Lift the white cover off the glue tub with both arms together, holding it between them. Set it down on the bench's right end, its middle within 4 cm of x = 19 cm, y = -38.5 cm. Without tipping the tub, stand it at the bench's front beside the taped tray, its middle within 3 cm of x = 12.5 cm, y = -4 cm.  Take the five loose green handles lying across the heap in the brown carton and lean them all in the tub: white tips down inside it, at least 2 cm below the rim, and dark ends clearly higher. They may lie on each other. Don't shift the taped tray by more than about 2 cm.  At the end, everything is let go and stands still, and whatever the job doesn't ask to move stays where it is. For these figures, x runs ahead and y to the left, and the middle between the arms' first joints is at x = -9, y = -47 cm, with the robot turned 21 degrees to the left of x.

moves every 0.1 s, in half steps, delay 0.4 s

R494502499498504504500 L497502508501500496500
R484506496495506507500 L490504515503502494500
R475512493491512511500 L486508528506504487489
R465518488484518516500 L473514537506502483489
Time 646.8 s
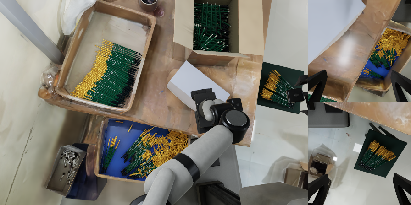C580 R644693285500600500488500599090e705607239 L552693272498600499515499401089e507605212

R448524483479524524490e489530525 L463518550507502475483e498490488
R440530480474530527490e489538525 L465520556508504471489e497496494
R434528483474532529489 L457514567512502469481
R433526485474532529495 L461512572514504468488
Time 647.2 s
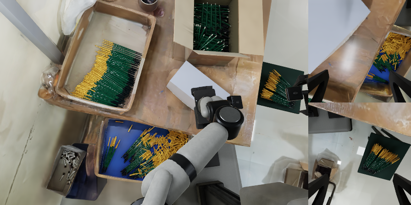C580 R641694285495600496495504600090e705609241 L552693276505600501512501401081e507604211

R437532476472532529491 L462524562510504467481
R435534474472532531494 L464528560508504467488
R435532476472534531490 L474522563509506463481
R432532477472534531494e490558497 L474522559509508463488
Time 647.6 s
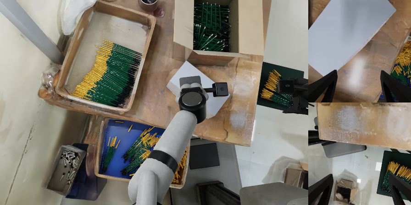C580 R632698283477596485512518598077e704616244 L547695287523597507509505400060e506604210

R432530479472534531491e489556495 L470526559509506465481
R433526485474534531494 L476526559509506465488
R432526479472534533490 L483532558509508465485
R434526483474534531494 L485540555509508465492
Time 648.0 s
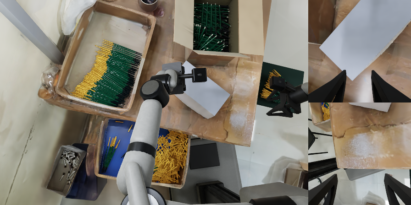C580 R618705278451584476530542585063e703630245 L538698303548586514507512401031e506615216

R434528483474534531491 L498560534505506474491
R434526483472534531494 L514574514500504484500
R432536499477528523494 L524574499499504492500
R427546517484522518500 L528564500501502494500
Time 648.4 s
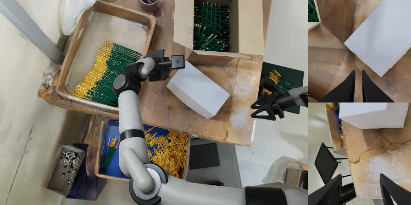C580 R606710274429566476537564567051e701642242 L530701316568572517506518402006e511632226

R433538532495512511500 L519554494
R444528531499504508500 L519550490
R467512520 L520538488496504498500
R485498510 L519516496499506496500
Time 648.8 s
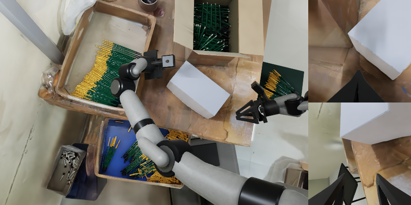C580 R594718273415549482537580547042e696654239 L529714320574565518506520402000e524647238

R495494505 L510502501
R498494504
R498494504
R498496504
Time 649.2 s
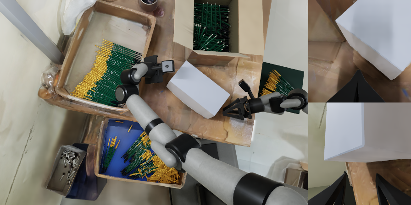C580 R585724276412546484535583543041e688662240 L531722318574565517507517402000e531655241

R498496504
hold
hold
hold
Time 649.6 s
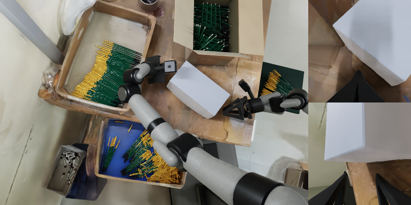C580 R585724277412545484535583543041e688662240 L532722318575564517506518402000e532655241

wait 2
R494494515 L515498494500500500500
R491488527 L528496489
R484490528 L520494488e482406532
R484496518 L498494484499492504500e505414543
R482496512 L486496484499496506500e510448530
R489494509 L494496499
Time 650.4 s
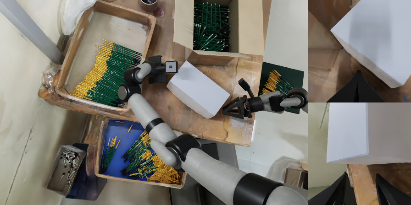C580 R584723278412545484535583544041e687663240 L535722318576564514503519402000e531653241

R499480506 L514482504
R499462504 L512466502
R499436508 L513442506
R499422508 L513428506
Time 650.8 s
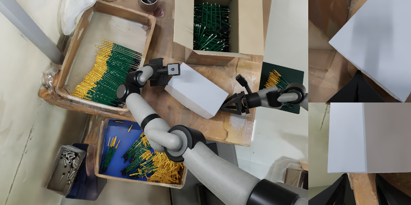C580 R582722281412545484534583544041e685663243 L534720315574565517506518402000e530640247

R501430506 L519432506
R501442506 L515446508501508496500
R503470504 L509472505500506498500
R501490504 L508498497e492486501
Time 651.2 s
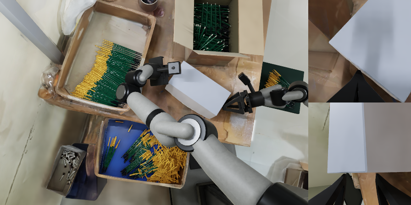C580 R582715281412545483535583543041e687661243 L534713315574565518507518402000e535633252

L507508493e492492499
L504506497
L504506499
L504506497
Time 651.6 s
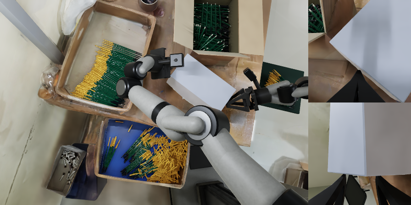C580 R582705282412545484534583544041e689658244 L535702317575564516505520402000e538625256

L506504499
L504504499
L504502499
L504502499
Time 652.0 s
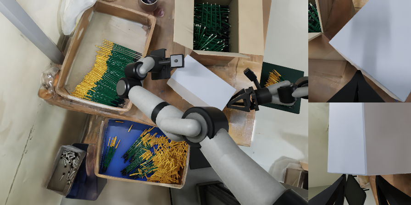C580 R582705282412545484535583544041e689658244 L535703317575564516504519402000e537624256

hold
hold
hold
R481498508 L483500504
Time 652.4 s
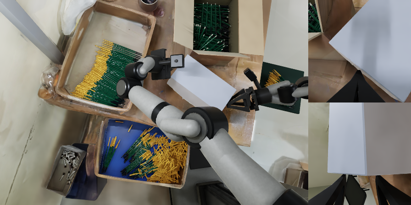C580 R582705282412545484535583544041e689658244 L535703317575564516505519402000e537623256

R460498513 L465500508
R444494513 L449504506
R442492511 L446512497494498501500
R465492506 L467516492494498501500
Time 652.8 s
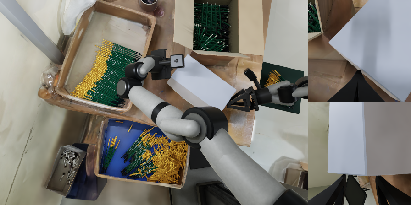C580 R582705282412546484535583544041e688658245 L535703317575564516504520402000e536624255

R484494502 L487514488
L499510490
R496498499 L499510492
R496496499 L501508492
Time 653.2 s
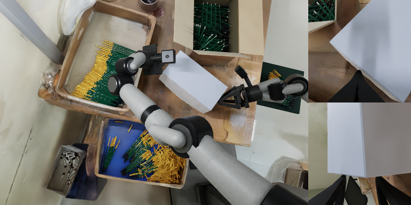C580 R573706284412545484535583543041e682661247 L527701320575564517504521402000e530629251

R496496499 L501508492
R496496501 L501508494
R498498502 L501506494
R496496501 L501508492
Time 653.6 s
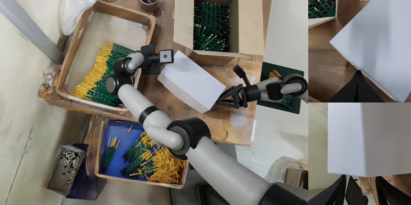C580 R573705284412545484535583543041e681661248 L526701320575564517505521402000e528630249

R496496501 L501508492
R496496501 L501506494
R496496499 L501506494
R496496501 L501506494
R498498502 L501506494
R496498501 L501506494
R496496499 L501506494
R496496499 L501506494e490512485
R496496501 L501506494e471518462
R498496504 L499508494e454522446
R496494503 L493510489e451526443
R497496506 L492514485e457536444
R497496506 L492514485e466546447
R497496506 L494516487e481546459
R498496504 L490518483494498501500
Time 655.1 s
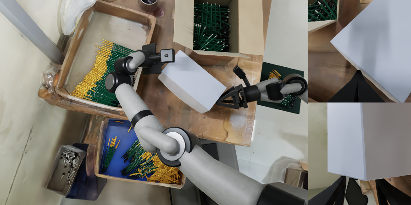C580 R573706284412545484535583543041e681661248 L527701321575564517504521402000e524633243

R496496503 L486522480492498501500
R496496503 L486518482492498501500
R496494503 L490514487494498501500
R496494503 L492512487
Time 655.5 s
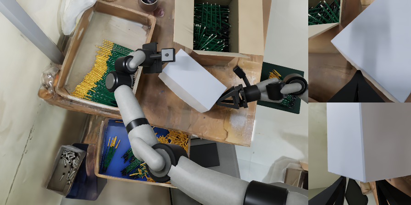C580 R573706284412545484535583543041e681661248 L528700321576563518504522403000e518639236

R498496504 L492512487
R498496504 L492514487
R498496504 L492514487
R498498504 L492514487
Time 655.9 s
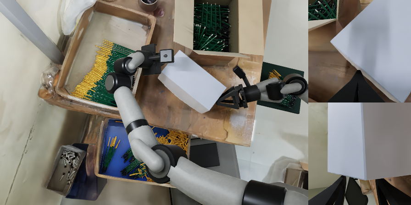C580 R573705284412545484535583543041e681661248 L527701321576563517505521402000e518640235

R497498506 L492514487
R498496504 L492514487
R496496503 L492514487
R498496504 L492516487
R510496499 L503516480496496501500
R525496495502498500500 L514516472496494501500
R552496486502494500500 L534518454494492501500
R569494481502490502500 L548518442494488501500
R585496479502490500500 L559518433494488501500
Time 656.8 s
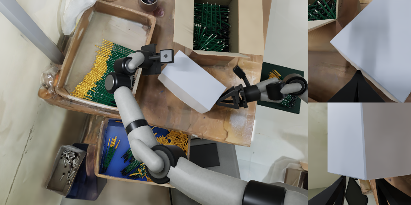C580 R573706284412546484535583543041e682660248 L527701320575563517505521402000e517639234

R588496475500490500500 L559518431494488503500
R588498473500488500500 L565514432494488503500
R588500471500488500500 L569510434494488501500
R589498469500488500500 L571508434496490501500
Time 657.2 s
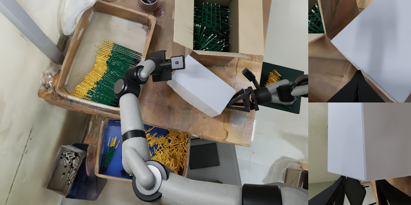C580 R584705280414546479533583545041e689656245 L537702315574563522511522403000e510634224

R589498469500488500500 L574504439498488502500
R587498469500488502500 L574500441498488502500
R585500466498488502500 L576498443498490502500
R583502466498488502500 L576498443500490502500
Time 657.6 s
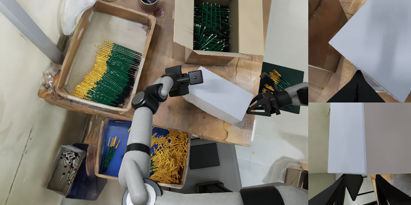C580 R600705276415546474530583548041e700647241 L549704305572564526518520404000e506627216

R583504464498488500500 L576500445500490502500
R558530471498492500500 L556526459500492502500
R535554478498494502500 L534552472
R510570481 L512572481
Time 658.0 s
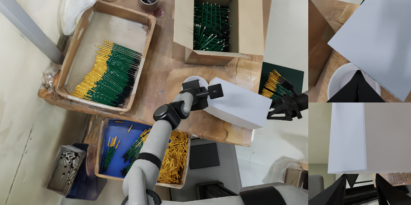C580 R620705271418546467526582551041e708634236 L566705293570564533527519406000e505622211

R498570484 L503574488
R493554489 L499554496
R491538491 L500534498
R493518491 L500510502
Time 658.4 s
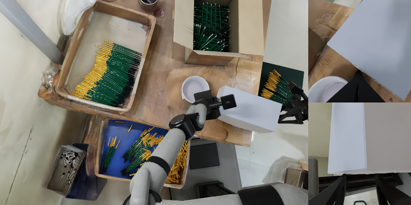C580 R631709268420547463524581553041e711630233 L575710287568564536530520407000e505625210

R493504493 L496506499
R493498493 L497502496
R493498491 L497502496
R495498491 L495502495
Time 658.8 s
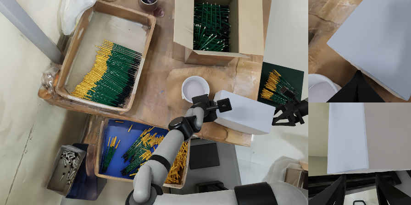C580 R632722267420547462524582552041e709639233 L576722286568564535530519407000e507634212

R495498493 L495502495
R495498493 L495502495
R497498496 L498500498
R497500496 L498500498
R497500496
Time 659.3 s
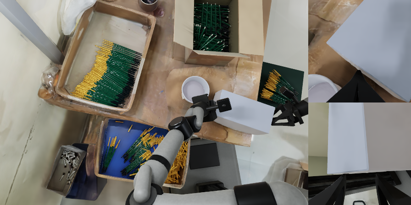C580 R632722267420547462523582552041e708639233 L576722286568564536530519407000e507634212

R498500498
hold
hold
R506500497 L494500501
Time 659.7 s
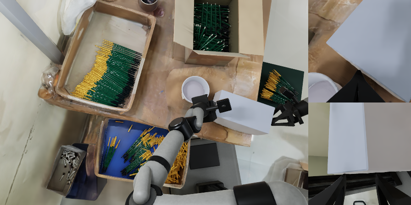C580 R631722266420546462523582552041e708639233 L576722286568564536531519407000e507634211

R515500494 L485500504
R525498491 L475492509
R534498490 L466484512
R531496492 L463466518
R527498493 L459452519
R523494493499502496506 L461454519497500520514
R525492493499502496506 L460466517491500537508
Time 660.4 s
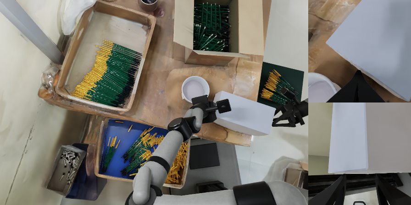C580 R632721265419544462521583552041e709638232 L576722285569564534530518406000e507633211

R529488496501500496510 L460480513488502547511
R533488496501500494507 L465488510488504547500
R535482492499502496511 L464490512490502547510
R535480492499502496508 L472486513490502545507
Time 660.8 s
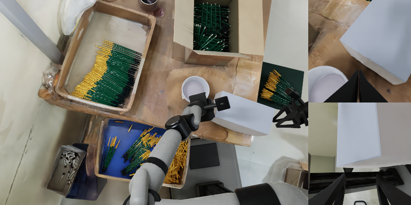C580 R634718264419544462521583552044e711635231 L571715286565569532529517406005e505627210

R537480495501500496510 L474486513488504545511
R533482494501500496507 L472486515488504547508
R531484494499500496508 L474484515490504545511
R527488495499502496505 L478484515490504543507
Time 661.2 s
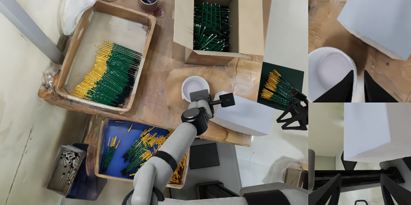C580 R638715263419544462521583552056e712629230 L565715285539590522521514403016e506621214

R525490497501502496505 L479506522496502530505
R523494497 L484526528502500516500
R518498498 L484522518501498506500
R514500500 L485508510
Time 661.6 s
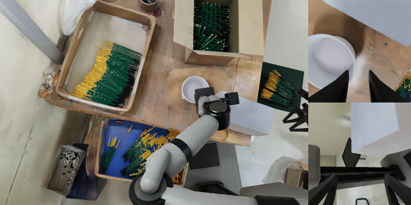C580 R642711262419544462521583552066e713623230 L562714284510599510514509401029e509621222

R512502500 L487498508
R512504500 L485496508
R512502500 L485496508
R512504500 L487496510
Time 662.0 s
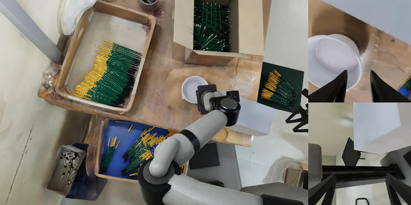C580 R643709262419545462521583552069e714620229 L561717286501600509511509401031e513623228

R510502501 L489498509
R506502501 L493498505
R504500501 L496498503
hold
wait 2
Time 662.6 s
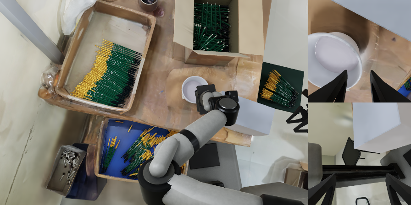C580 R644709261419545462522583552069e714620229 L560718287500600509512509401031e513624228

hold
L498510500
L494520499
L496528499
L500534498
L504534501
L507532505
L507520505502502500468
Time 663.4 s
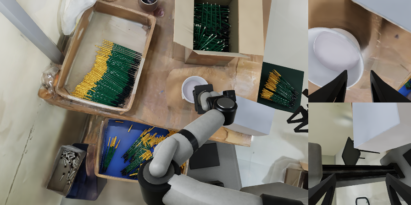C580 R644709261419545462522583552069e714620229 L558719287499600509513509401031e513624227

L506508503502502500468
L506500501500502498482
L504502497
L504502499
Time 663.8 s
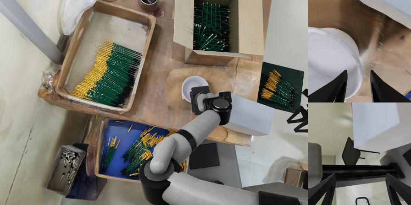C580 R644709261419545462522583552069e714620229 L557726287499600509513509401025e514628228

L506502499
L504492499
L502482496
L502474496
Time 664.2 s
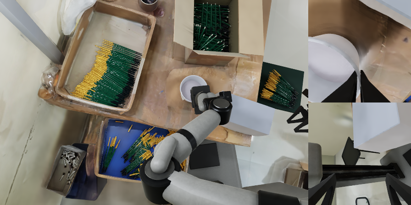C580 R644709261419545462522583552069e714620229 L558726288499599510512510401004e514628228

L502472496
L498480504
L498490502
L498496500
L500496500
L500496500
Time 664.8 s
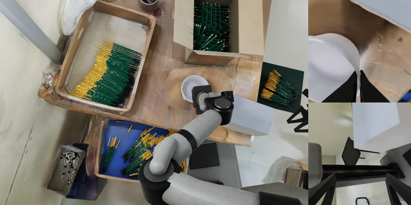C580 R644709261419545462522583552069e714620229 L559723287500600510512509401004e513626228

L500496498
L500496500
hold
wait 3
L487500494
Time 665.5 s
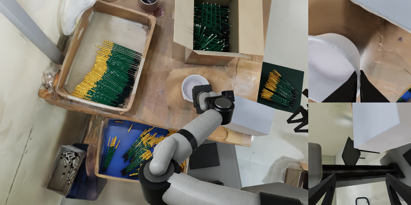C580 R644709261419545462522583552069e714620229 L559722288500600510512509401004e513626228

L473500487
L446500477
L435500470
L420500466
L418502465
L420502464
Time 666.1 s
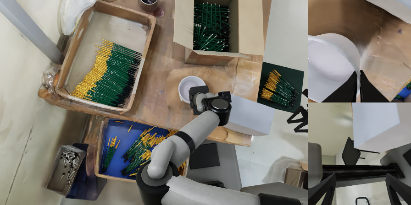C580 R644709261419545462522583552069e714620229 L555722286499600509513509401004e512625226

L420502462
L418504461
L418504461
L429514469
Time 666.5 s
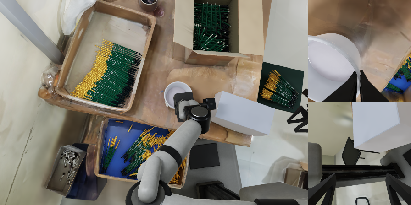C580 R644709261419545462522583552069e714620229 L539721279499600509512509401004e507616216

L447524475
L478532485
L499530496
L505518505
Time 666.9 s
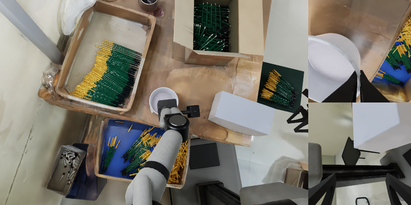C580 R644709261419545462522583552069e714620229 L524721273499600509512509401004e505610209

L506514501
L506510499
L506510497
L506510497
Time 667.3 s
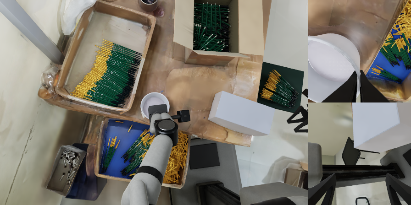C580 R644709261419545462522583552069e714620229 L518725270499600509513509401004e505610207

L506510497
L506510497
L506508497
L506508497
L506508497
L504506499
L504506499
L504506497
L504506497
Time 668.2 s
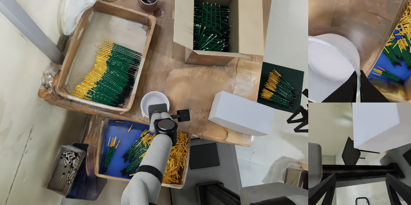C580 R644709261419545462522583552069e714620229 L518725270499600510513510401004e505611207

L506506497
L504506497
L504506497
L504506497
L504506497
L504506497
L504506497500500500522
L504506497500500500522
L504504499500500500517
hold
L498496502
L498496502
hold
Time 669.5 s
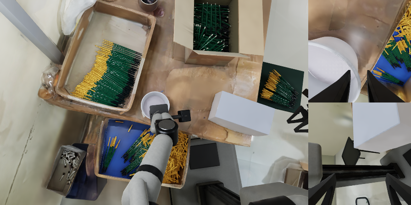C580 R644709261419545462522583552069e714620229 L520726270500600509512509401023e505611208

L498476500
L500452500
L499420522500496500500
L498400544498494500500
L503400569498490498500
L505406587498488498500
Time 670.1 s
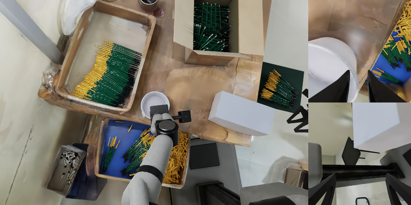C580 R644709261419545462522583552069e714620229 L520725269500600509512509401024e505610207

L509414588496488498500
L517416587495490495500
L513414588497490496500
L513414590497490496500
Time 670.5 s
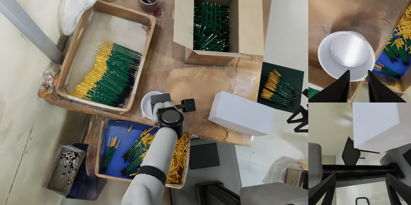C580 R644709261419545462522583552069e714620229 L520708278500600507517507402024e506603206

L517416587497488496500
L521416587497486496500
L535422591497480494500
L544430594499476494500
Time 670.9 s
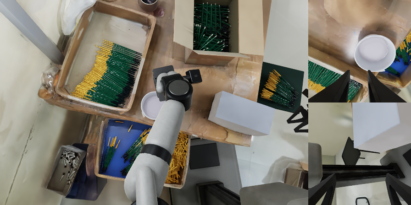C580 R644709261419545462522583552069e714620229 L522691295502600504524504403024e507603214

L567444595501468494505
L581454593501460492505
L594470585503456492506
L599482577505454493500
